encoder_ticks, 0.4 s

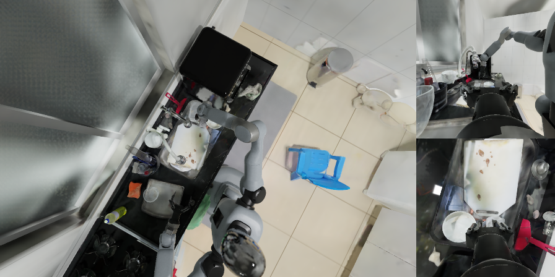R joints -114 -46 33 85 32 17 -37, 484 -459 137, 15 9 -98, 94 31 17, 35. L joints 137 20 -54 -121 -67 -40 21, 318 22 292, 19 -98 -1, -98 -19 0, 101. Camera 310 -274 1572, 4 -7 -100, -87 -50 0
748,1530,2427,3016,2417,2245,1631,35,3606,2270,1431,666,1281,1588,2287,101

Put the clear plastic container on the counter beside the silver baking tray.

705,1518,2435,2936,2407,2294,1613,30,3688,2293,1342,654,1321,1605,2251,101
